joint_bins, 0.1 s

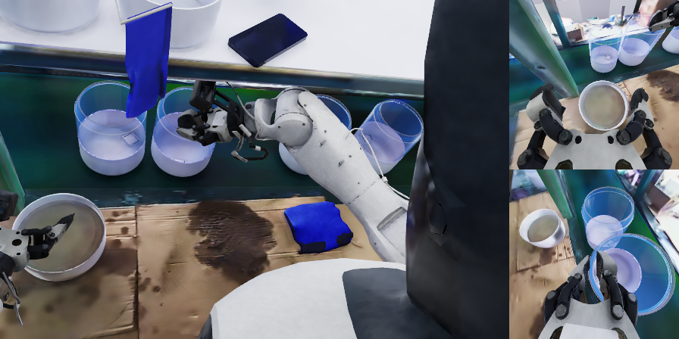R joints -33 -80 44 -64 -47 -40 40, 543 91 209, 24 84 -50, 96 -28 -1, 11. L joints 126 -69 -116 -125 59 -23 -12, 358 353 222, 93 -25 -27, -26 -96 -2, 120. Camera 2 205 879, 52 -31 -80, -17 -95 26

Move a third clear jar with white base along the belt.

120 130 130 115 124 152 132 0 128 128 128 128 128 128 128 255
